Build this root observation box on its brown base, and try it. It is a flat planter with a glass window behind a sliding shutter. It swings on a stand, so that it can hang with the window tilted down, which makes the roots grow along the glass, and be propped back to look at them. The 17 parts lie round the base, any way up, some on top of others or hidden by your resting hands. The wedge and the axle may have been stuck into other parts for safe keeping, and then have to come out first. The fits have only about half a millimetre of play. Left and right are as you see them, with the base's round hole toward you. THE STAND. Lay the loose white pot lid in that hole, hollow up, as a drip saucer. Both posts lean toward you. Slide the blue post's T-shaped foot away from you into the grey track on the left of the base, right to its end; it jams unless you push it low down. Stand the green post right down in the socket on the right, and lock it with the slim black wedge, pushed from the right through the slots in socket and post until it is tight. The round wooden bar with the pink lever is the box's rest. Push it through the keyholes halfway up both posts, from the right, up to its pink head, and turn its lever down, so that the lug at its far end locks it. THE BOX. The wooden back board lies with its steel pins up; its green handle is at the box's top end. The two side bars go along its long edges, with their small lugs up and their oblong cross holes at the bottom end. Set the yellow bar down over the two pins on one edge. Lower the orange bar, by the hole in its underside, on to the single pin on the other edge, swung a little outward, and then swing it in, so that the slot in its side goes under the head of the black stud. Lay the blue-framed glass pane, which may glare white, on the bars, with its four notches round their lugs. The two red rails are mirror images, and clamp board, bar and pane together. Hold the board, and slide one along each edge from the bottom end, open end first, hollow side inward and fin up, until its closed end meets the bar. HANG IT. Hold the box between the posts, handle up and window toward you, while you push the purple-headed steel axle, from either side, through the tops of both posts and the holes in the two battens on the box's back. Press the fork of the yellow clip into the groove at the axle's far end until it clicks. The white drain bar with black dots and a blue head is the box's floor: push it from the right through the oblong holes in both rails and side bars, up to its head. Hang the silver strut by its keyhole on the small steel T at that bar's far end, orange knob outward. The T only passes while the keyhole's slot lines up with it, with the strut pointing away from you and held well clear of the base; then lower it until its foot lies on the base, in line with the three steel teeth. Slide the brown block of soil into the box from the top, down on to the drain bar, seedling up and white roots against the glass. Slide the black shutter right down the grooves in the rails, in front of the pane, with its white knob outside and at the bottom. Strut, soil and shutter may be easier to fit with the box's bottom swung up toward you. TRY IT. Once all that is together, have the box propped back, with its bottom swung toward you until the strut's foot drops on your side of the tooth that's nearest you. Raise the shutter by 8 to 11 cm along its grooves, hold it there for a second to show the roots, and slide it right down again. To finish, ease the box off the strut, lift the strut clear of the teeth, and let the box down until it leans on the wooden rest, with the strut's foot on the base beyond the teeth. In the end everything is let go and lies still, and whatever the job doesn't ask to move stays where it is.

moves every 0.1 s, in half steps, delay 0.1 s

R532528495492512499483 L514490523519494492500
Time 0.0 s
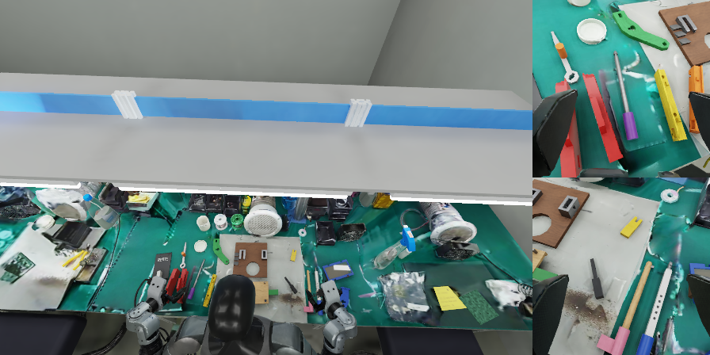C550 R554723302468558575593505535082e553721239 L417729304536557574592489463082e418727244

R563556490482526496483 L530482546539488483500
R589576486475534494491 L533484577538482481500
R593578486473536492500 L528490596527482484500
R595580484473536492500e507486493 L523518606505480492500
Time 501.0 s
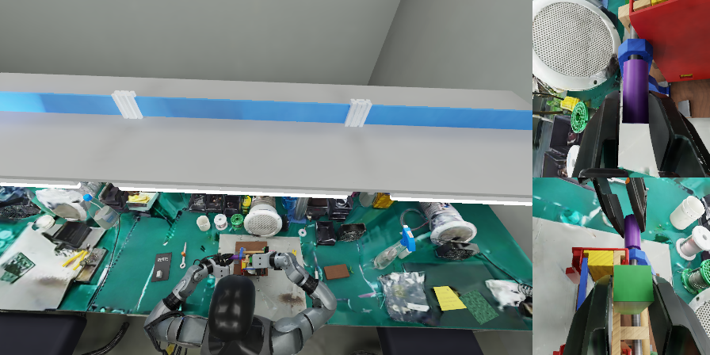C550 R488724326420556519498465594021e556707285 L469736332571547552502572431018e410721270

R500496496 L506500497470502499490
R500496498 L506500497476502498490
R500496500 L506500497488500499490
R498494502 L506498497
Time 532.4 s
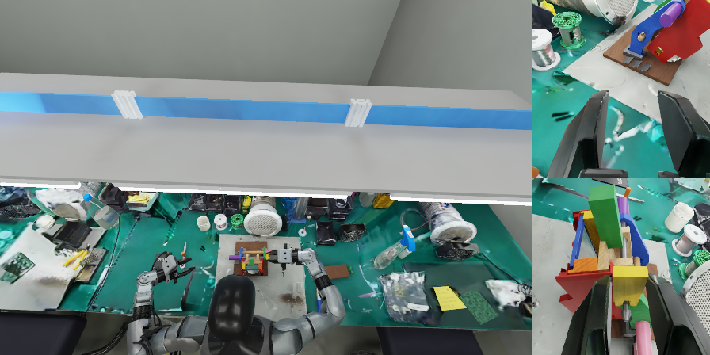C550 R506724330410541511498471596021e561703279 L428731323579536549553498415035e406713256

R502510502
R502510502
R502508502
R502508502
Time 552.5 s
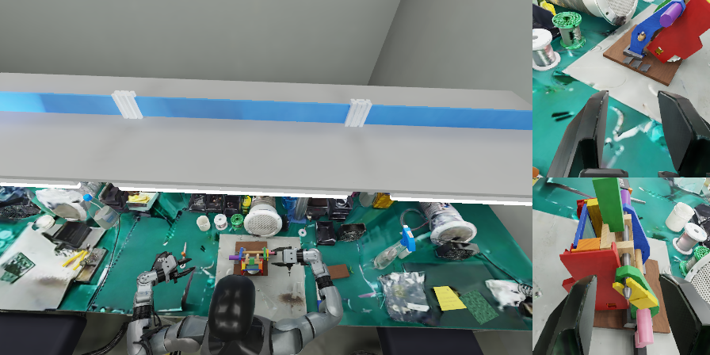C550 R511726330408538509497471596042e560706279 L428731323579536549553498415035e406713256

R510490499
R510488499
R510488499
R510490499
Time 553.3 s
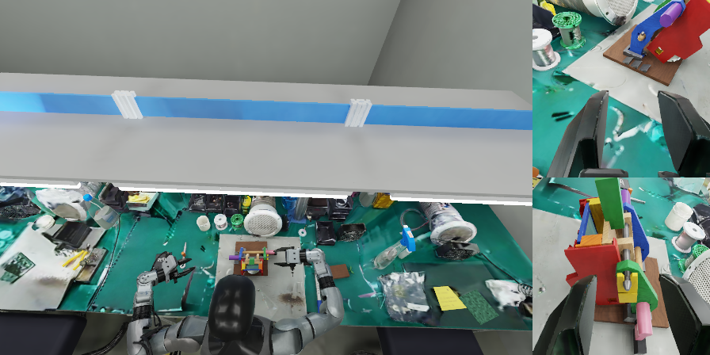C550 R514724330408538509497471596042e561705279 L428731323579536549553498415035e406713256

R510492499
R504494500
R502494500
R500494500
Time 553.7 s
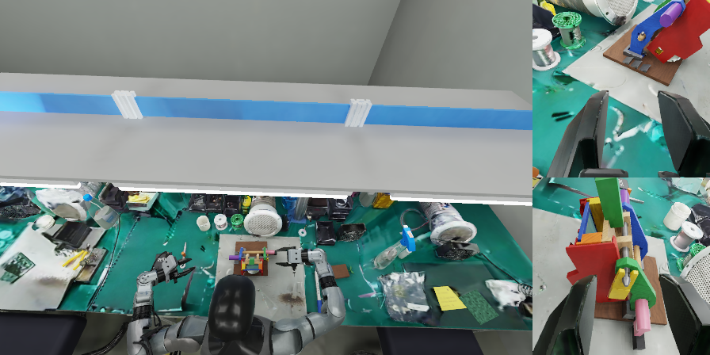C550 R515724330408538509497471596042e561703279 L428731323579536549553498415035e406713256

R500494500
R500494500
R500494500
R500494500
R500494500
R500494500
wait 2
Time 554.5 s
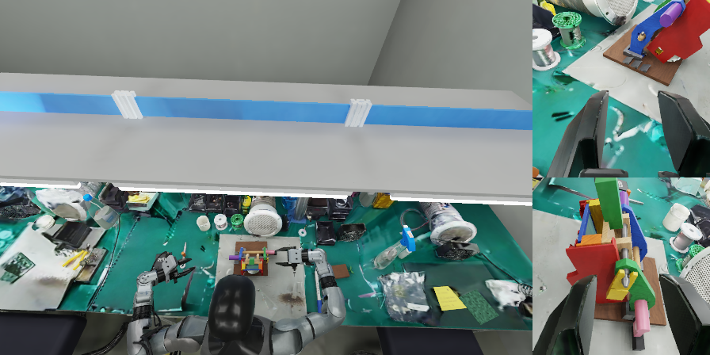C550 R515723330408537509498471596042e562703278 L428731323579536549553498415035e406713256

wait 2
R526522476496518502500
R554544449490538505500
R567552434489552509500
R557538443495552512500
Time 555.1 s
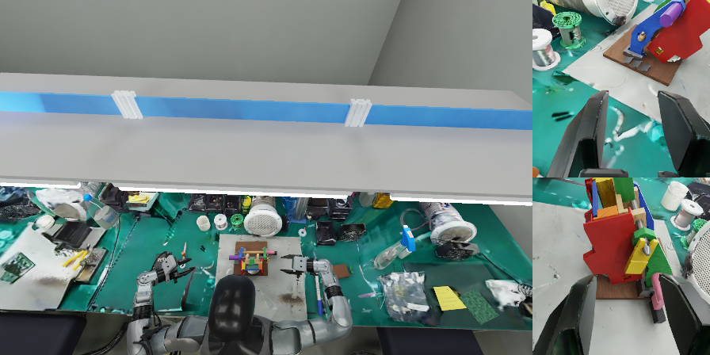C550 R521729325410539518509477597042e564701271 L428731323579536549553498415035e406713256

R556534449497554514500
R560534451497556512500
R564534450497558510500
R568532450495558508500
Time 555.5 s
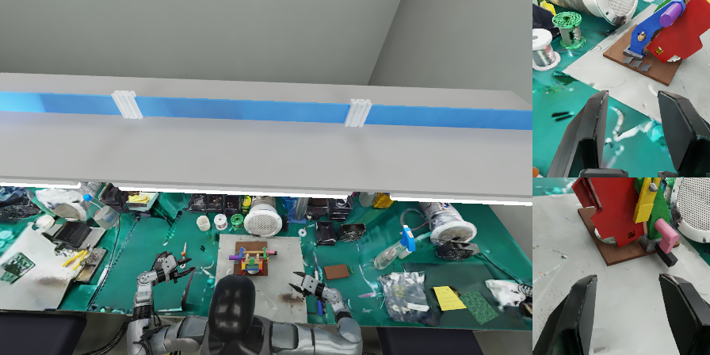C550 R534739312420536549547485587042e567694256 L428731323579536549553498415035e406713256

R570532446491558509500
R571536440487558509500
R571536438487560507500
R571536434485560507500
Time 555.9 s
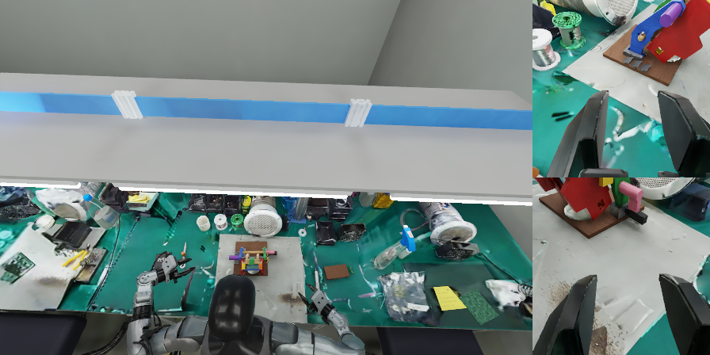C550 R544744304437534570572492569042e566692250 L428731323579536549553498415035e406713256

R568536432482560506500
R568538430480560506500
R562544428478560504500
R558548427476560502500
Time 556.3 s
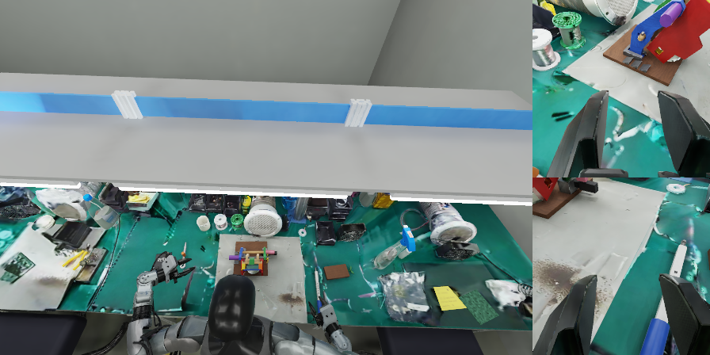C550 R556748295464538585592499539042e565692243 L428731323579536549553498415035e406713256

R542568434474558498500
R529588439471556494500
R508570453476534496500
R497542462482512498500
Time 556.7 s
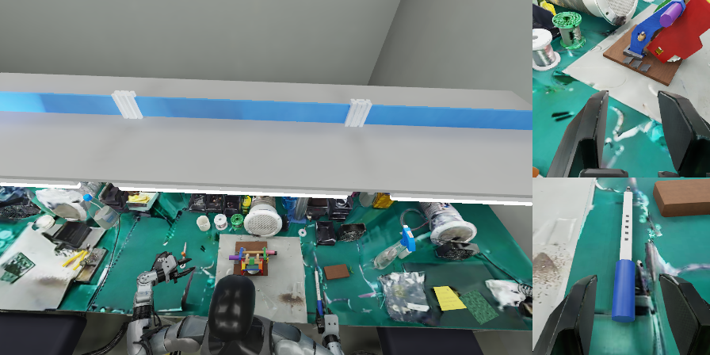C550 R566757287498545589600501502042e563696238 L428731323579536549553498415035e406713256

R493520470488500499500
R492516473490498501500
R492514473490498501500
R492514473490500501500
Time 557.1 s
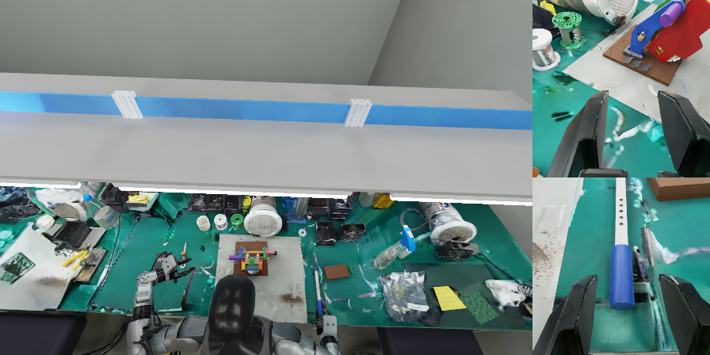C550 R566760286503549587600499497042e562697237 L428731323579536549553498415035e406713256

R492514473490500501500
R492514473490498501500
R490514473490498503500
R490514473490498503500
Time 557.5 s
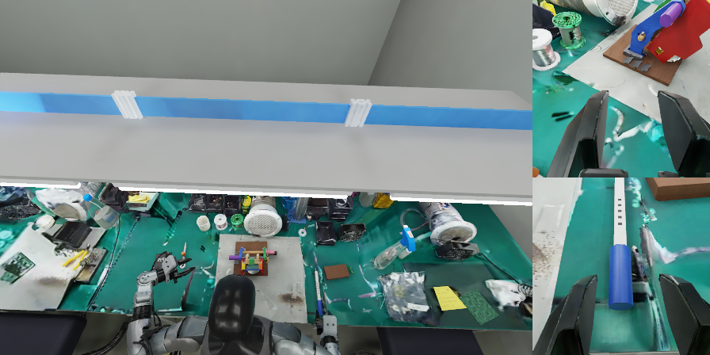C550 R567761286504549587600499496042e562697237 L428731323579536549553498415035e406713256

R492514473490498501500
R492514473490500501500
R492514473490500501500
R492518481490498503500
R491522487490498503500
R493524491490500503500
R497526486490502501500
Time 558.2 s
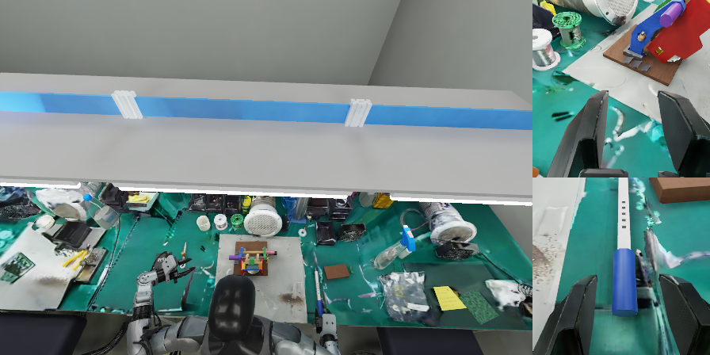C550 R566761288503548587600499497042e562698237 L428731323579536549553498415035e406713256

R497524486490500501500
R497524484490500501500
R497522484490500501500
R495522484490502501500
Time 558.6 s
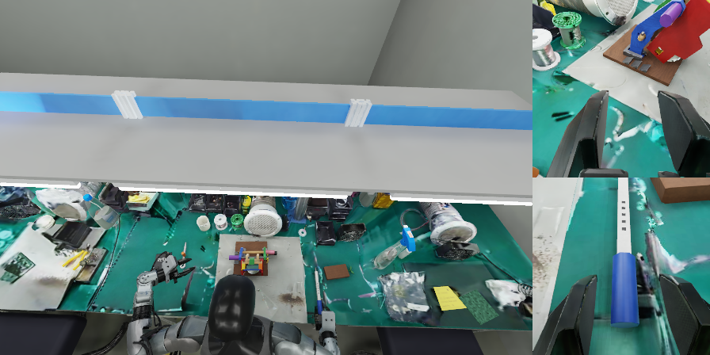C550 R566763290503549587600499497042e563699238 L428731323579536549553498415035e406713256

R494522482490500501500
R494520482490500503500
R494520482492500503500
R496520482490502501500
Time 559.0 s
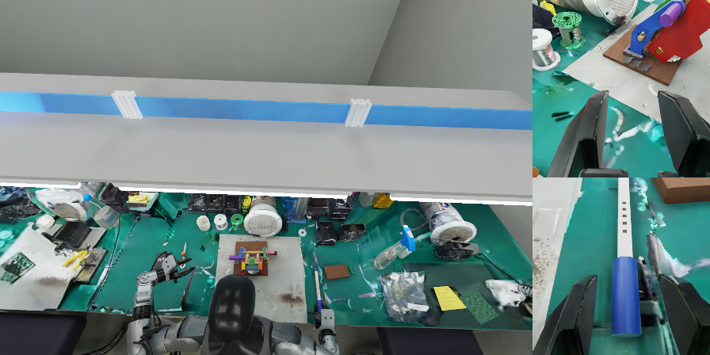C550 R566764291503549587600499497042e563700239 L428731323579536549553498415035e406713256

R496518480492500501500
R494518480490500501500
R494518482492500501500
R494520482490500501500
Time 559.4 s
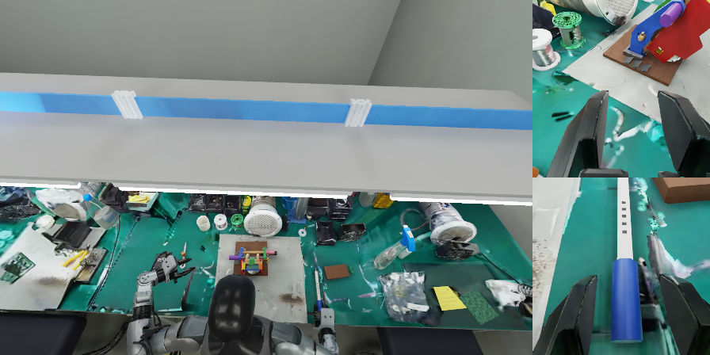C550 R566764292503549587600499497042e563701239 L428731323579536549553498415035e406713256

R496518482492500501500
R496520482490500501500
R497520484492500501500
R496520482492500501500
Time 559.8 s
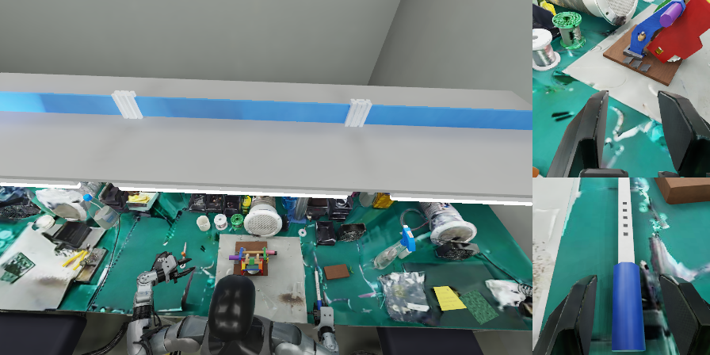C550 R566765293503549587600499497042e563701239 L428731323579536549553498415035e406713256

R496518480492500501500
R496516476490500501500
R496516476490500501500
R494514476492500501500
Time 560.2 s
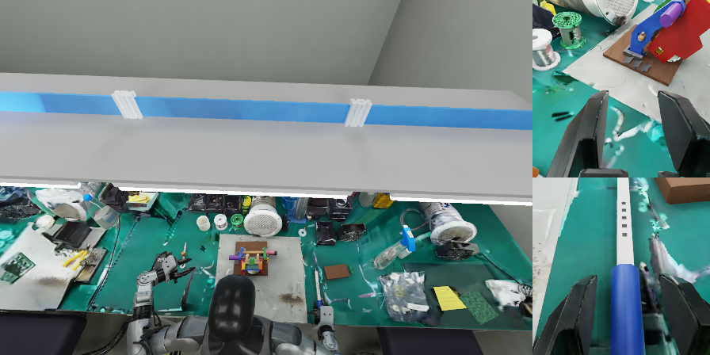C550 R566766294504549587600499496042e563702240 L428731323579536549553498415035e406713256

R496514476492498501500
R494514476492498501500
R496514476492498501500
R494514478492500501500
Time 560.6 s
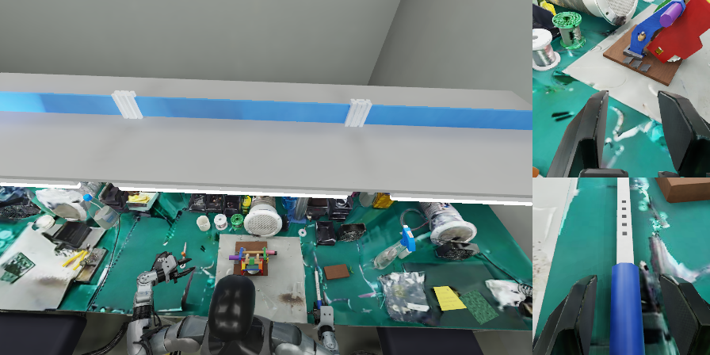C550 R566766294503549587600499497042e563702240 L428731323579536549553498415035e406713256

R494514478492500501500
R494514478492500503500
R494514476492500501500
R494514476492500501500
R494514476492498501500
R494514476492498503500
R494514476492498501500
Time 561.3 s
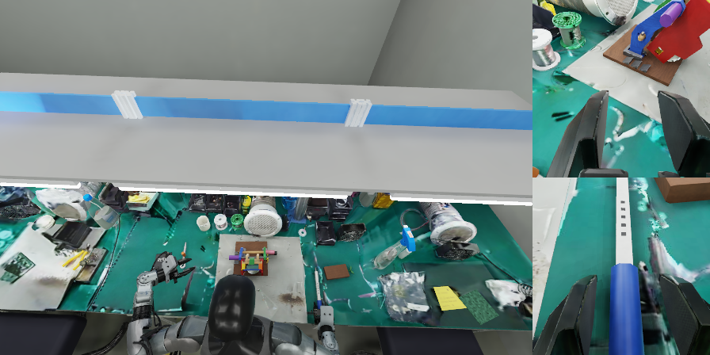C550 R566766294504549587600499496042e563702240 L428731323579536549553498415035e406713256

R494514474492500501500
R494516472492500501500
R491516471492500501500
R491518469492500501500
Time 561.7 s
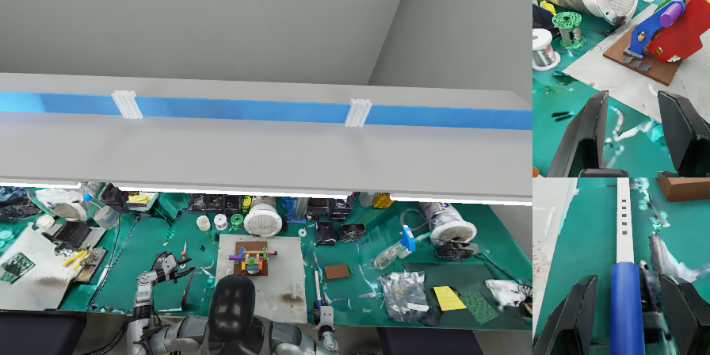C550 R566766294503549587600499496042e562702240 L428731323579536549553498415035e406713256

R491518467492498501500
R491518465492498501500
R491518467492498501500
R489518467492498501500
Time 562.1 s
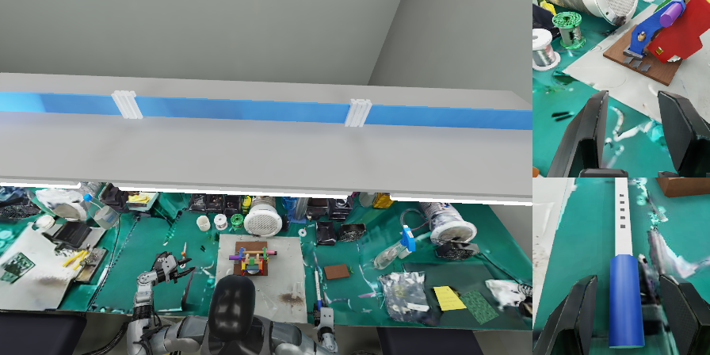C550 R566767293505549587600499495042e562703239 L428731323579536549553498415035e406713256

R489518465492498501500
R489516469492498501500
R491516471490498501500
R492516473490496501500
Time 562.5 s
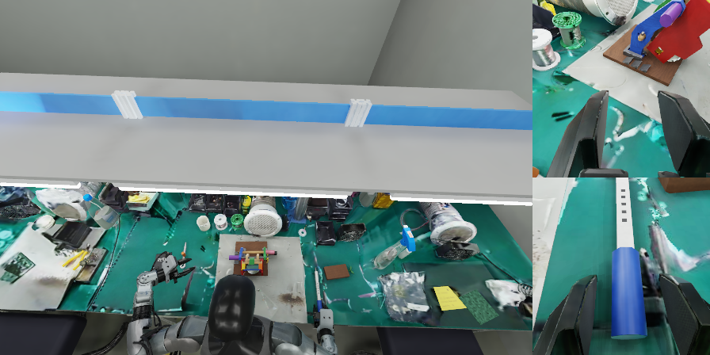C550 R566767292505549587600499495042e562704238 L428731323579536549553498415035e406713256

R492516473490496501500
R492514473490498501500
R492514473492498501500
R492514475492498501500
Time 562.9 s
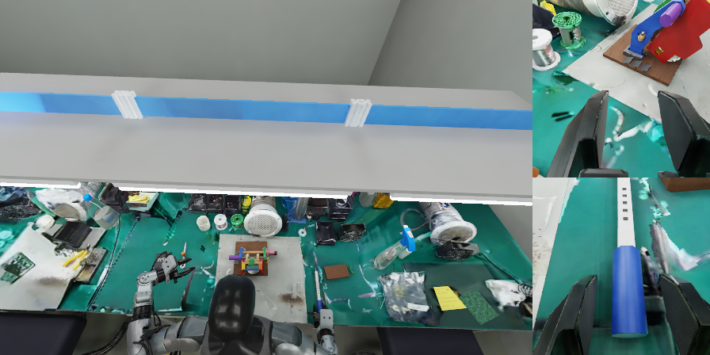C550 R566767292504549587600499496042e562704238 L428731323579536549553498415035e406713256

R494514472492498501500
R492514475492498501500
R492514475492498501500
R492514475492498501500
R490514475492498503500
R490514475492498503500
R492514475490498501500
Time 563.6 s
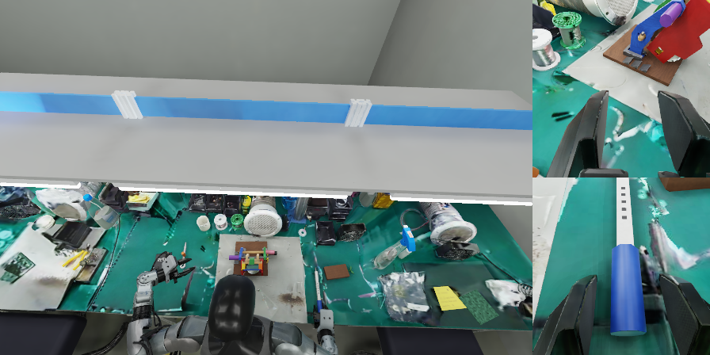C550 R566768291504549587600499496042e561704238 L428731323579536549553498415035e406713256

R492514475490498501500
R492514475492498501500
R492514475492500501500
R494514474492498501500
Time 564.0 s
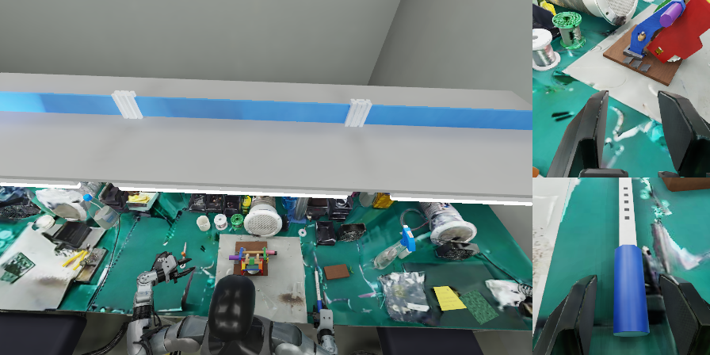C550 R566768292504549587600499496042e561704238 L428731323579536549553498415035e406713256

R492514475490498501460
R492514475490498501460
R492514475490498501472
R492514475492498501482
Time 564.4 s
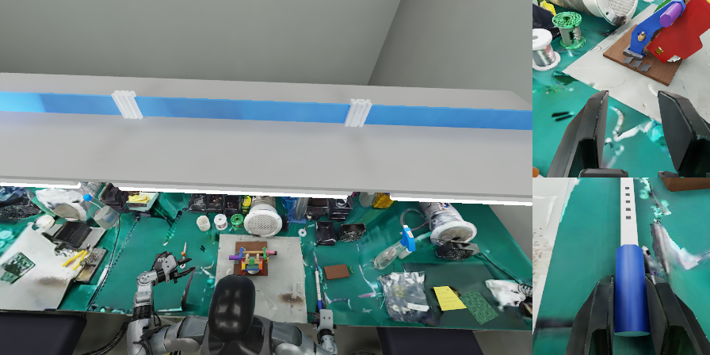C550 R566768292504549587600499496019e561704238 L428731323579536549553498415035e406713256

R492514475492498501482
R492514475492498501482
R492514475490498501490
R492514475490498501490
R492514477492498501490
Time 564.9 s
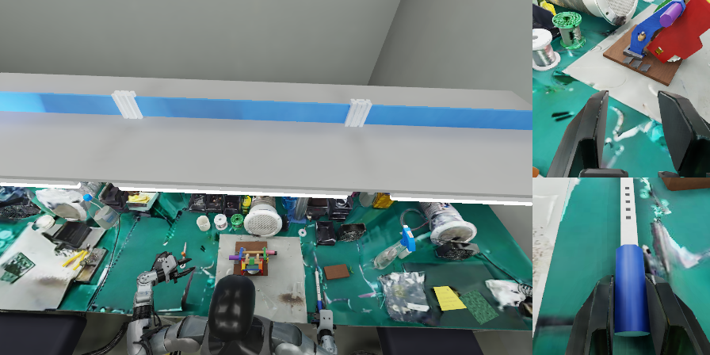C550 R566768291504549587600499496019e561704238 L428731323579536549553498415035e406713256

R494512478492498501490
R494512478492498501490
R494512478492498501490
R494512478492498501490
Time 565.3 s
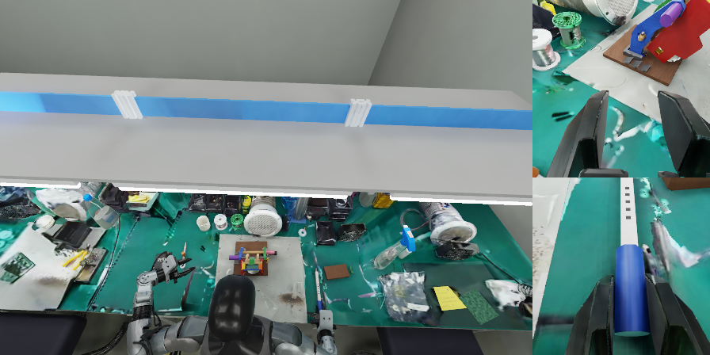C550 R566768291504549587600499496019e562703238 L428731323579536549553498415035e406713257

R494512480492498501490
R494512478492498501490
R494512478492500501490
R494512478492498501490
R494512480492498501490
R494512480492498501490
R497490484494500501490 L536474517514518495500
R497466490 L571450534527536490500
R496446498500500502490 L598436538534544493500
R497438508506502501490 L605444529530542499500
R494438547512490505490 L612450518531540511500
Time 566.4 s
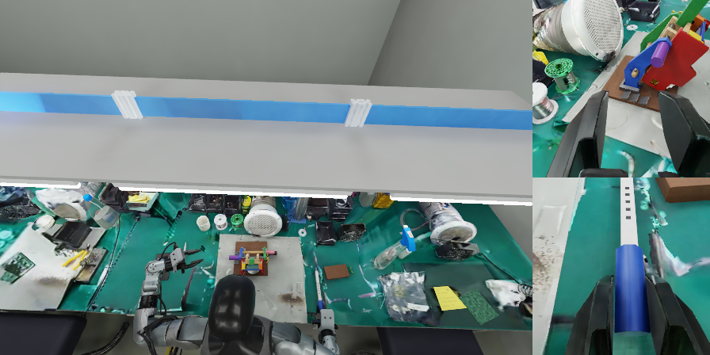C550 R565761291503550586600498498019e563697240 L440721329589526538536512408035e407714266

R489436583519476508490 L615450512534538517500
R485434602523468512490 L612458498533534531500
R483432600525466512490 L609462488532530541500
R480430594525466510490 L596468476530528550500
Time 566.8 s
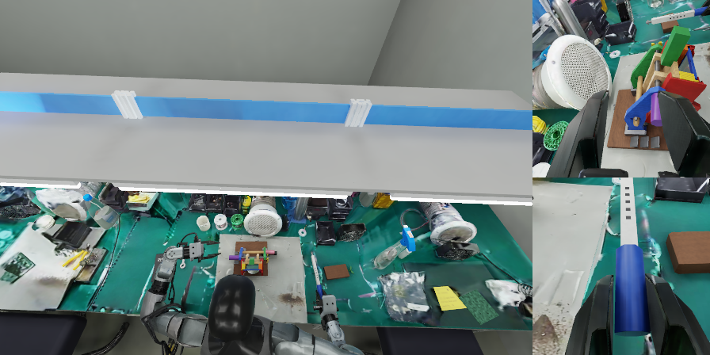C550 R563749306487538591599503513019e566692247 L461710332593529523511535407035e408711278

R478426592525466510490 L584474471529526552500
R465422585525462512490 L563482468527522554500
R457418582525460514490 L550484470525522556500
R438426572519458516490 L532488473523522556500
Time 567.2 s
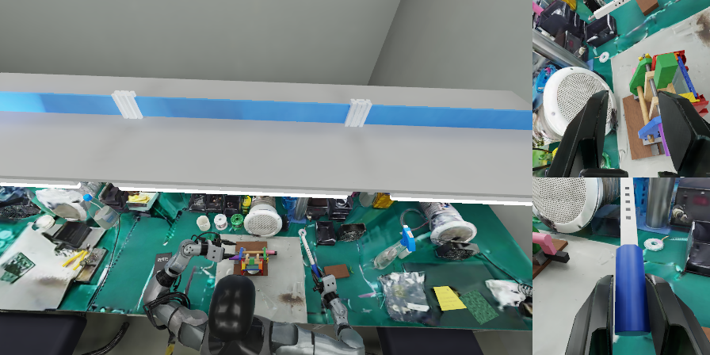C550 R557735323462520590593505537019e566693253 L476702326584552516482554418035e411701288

R423434563512456519490 L522486478523522556500
R406454546496452522490 L507498489513512537500
R394468533484450523490 L500504500504502518500e506472503
R399486511468452523490 L496508504499496506500e495484492
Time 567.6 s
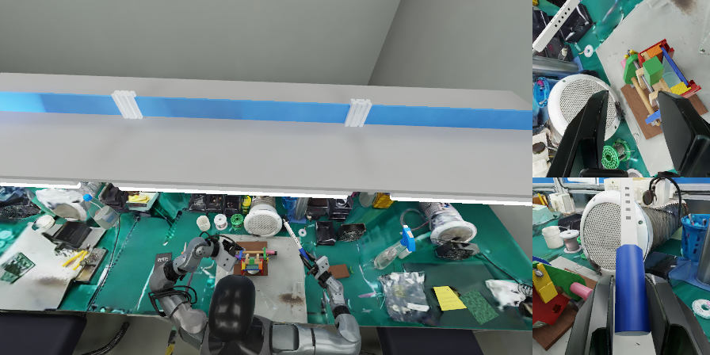C550 R541723335436507576577512563019e566697260 L480699322568572514456555429035e416692296

R403494496460452522490
R412494480456452520490 L504498502
R417488473454454520490 L502494504
R424486462451456518490 L502492504
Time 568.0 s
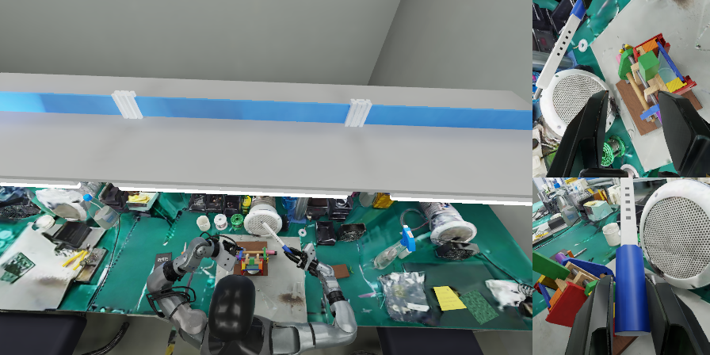C550 R524720335415512552552535578019e566697268 L479700322566574514456554428035e415690295

R426482454449456518490 L500494504
R431476446449456518490 L502496502
R433472442449456518490 L502496502e495488492
R436466435449458518490 L502496502e495486492
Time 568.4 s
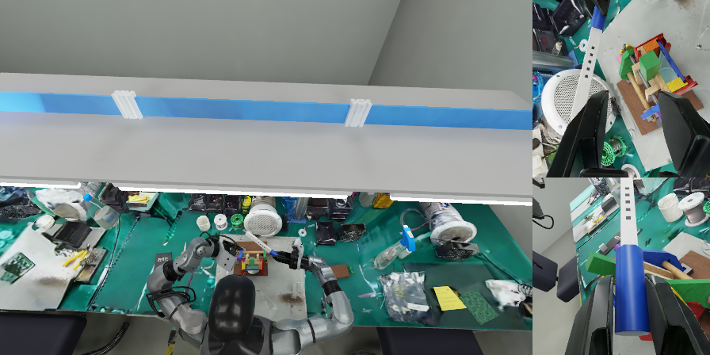C550 R511717328404514523526562574019e564696274 L479700322566573514456554428035e415690295

R436460429447458519490
R460472451465472513490e492512519
R480482476483486510490e495514508 L500496504
R498488496 L500494504
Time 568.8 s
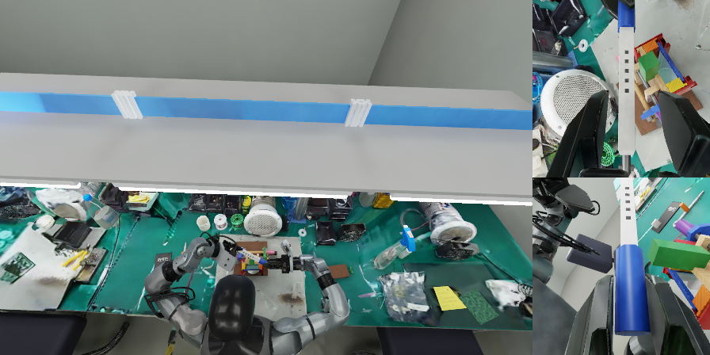C550 R502713318400508499506581558019e562696279 L480700322566574514456554428035e415688294

R500490502 L500496504
R500492502 L500496502
R500492502 L500496502
R500492502 L500496502
R500492502
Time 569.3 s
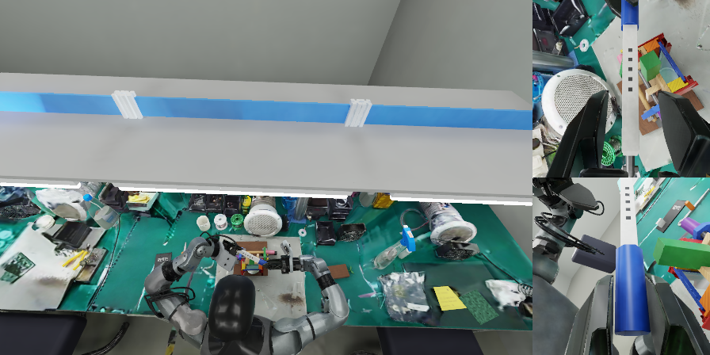C550 R501712318400507499505582557019e562697279 L480700322566573514456554428035e415688294

R500494502
R500494502
R500494502
R500494502
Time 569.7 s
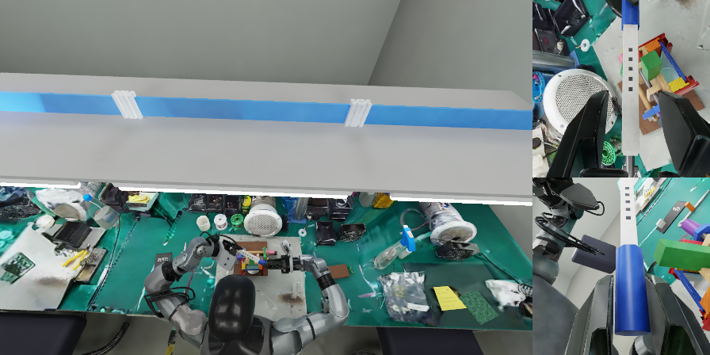C550 R501712318400507499505582558019e562697279 L480700322567573515456554428035e415688294

R500494502
R500494502
R500496502
hold
hold
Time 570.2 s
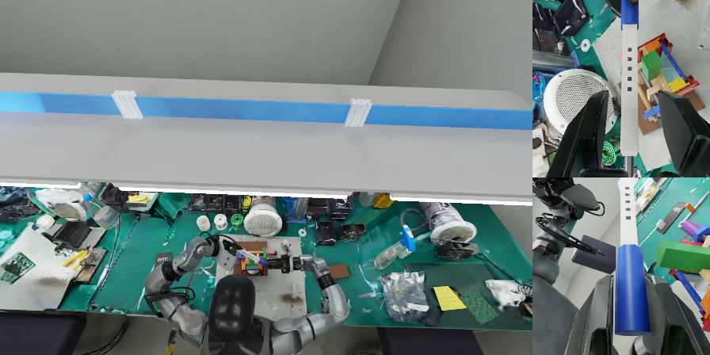C550 R502712318400507499505581558019e562697279 L480699322567573515456554428035e415688294

hold
L508508501
L512514503
L516518505
L513518507
L511516507
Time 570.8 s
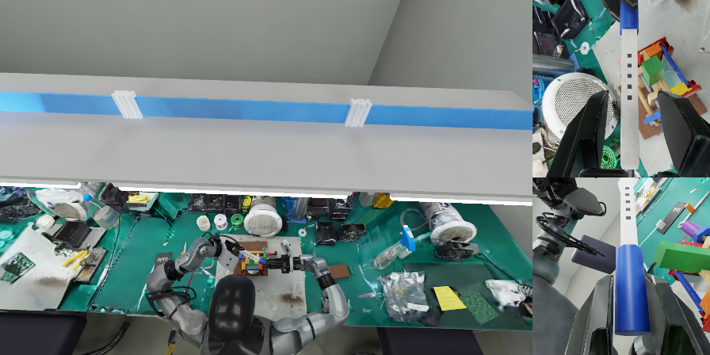C550 R502712318400507499505581558019e562697279 L482701322567573514455554429035e416689295

L509516507
L508516505498498500500
L508516505
L508514505
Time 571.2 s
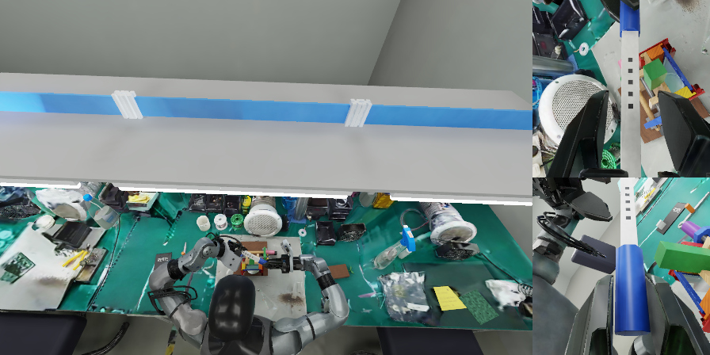C550 R502712318400507499505581558019e562697279 L484703323567573513456554428035e417690297

L506512505
L506512505
L504510504
L504508504
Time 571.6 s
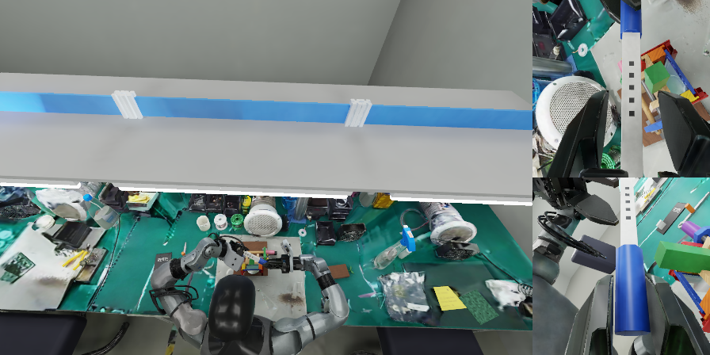C550 R502712318400507499505581558019e562697279 L485705323567573513456554428035e418690298

L502508504
L504510504
L504508504
L504508502
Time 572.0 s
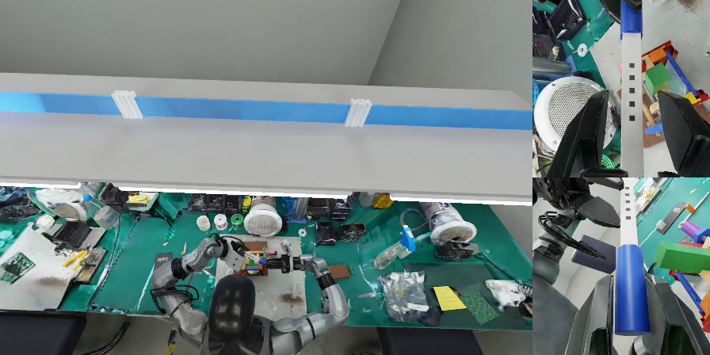C550 R502712318400507499505581558019e562697279 L486706323567573513456554428035e418691298

L502508504
L504508504
L504510504
L504510504
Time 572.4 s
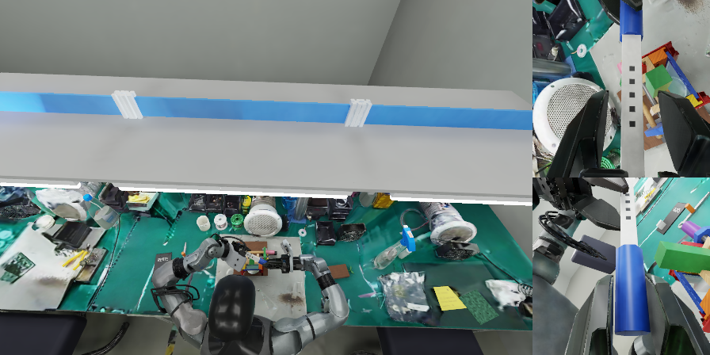C550 R502712318400507499505581558019e562697279 L487707324567573513456553428035e419691299

L504508504
L504508504
L502506502
L500504502
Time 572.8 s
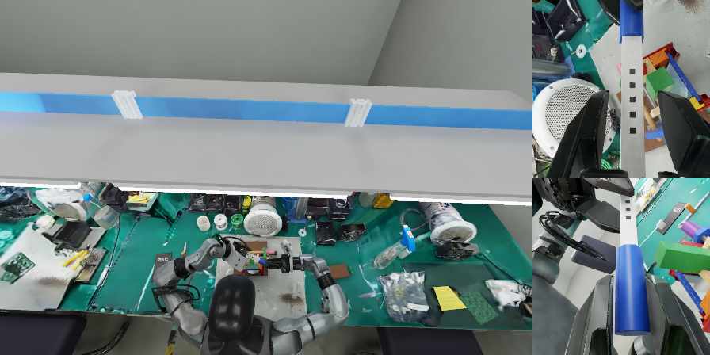C550 R502712318400507499505581558019e562697279 L488708324567573513456553428035e419691299

L500504502
hold
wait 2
L500502502500498500464
L500502500500498500464
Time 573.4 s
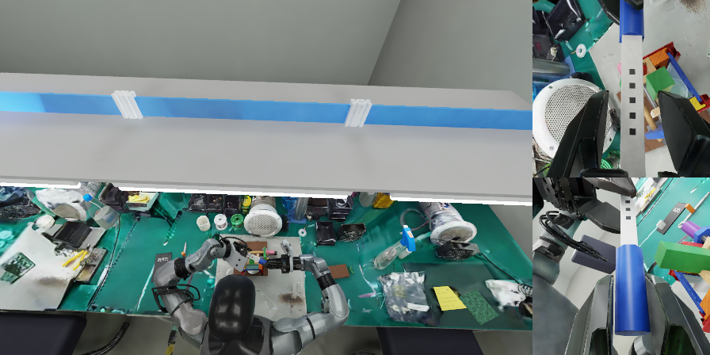C550 R502712318400507499505581558019e562697279 L488708324567573513456553428029e419692299

L500500500500500500478
L498502498498500502486
L498502498498500502486
L498502498500500502486
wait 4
R500500500500500500516
R500500500500500500516
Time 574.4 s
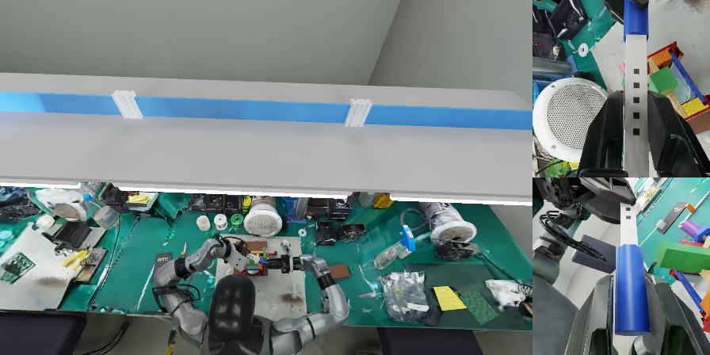C550 R501712318400507499505581558020e562697279 L488708324567573514457554428015e419692299

R500500500500500500513
L502496502
L502496502
L502496502
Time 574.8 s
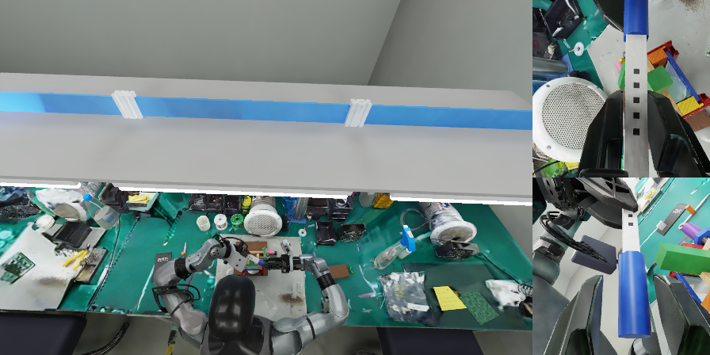C550 R501711318400506499504581559034e562697279 L488709324566574513456553427015e419692299

hold
L502496502
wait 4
R502504498511498485500
R504506498521496470500
R505510494529494459500
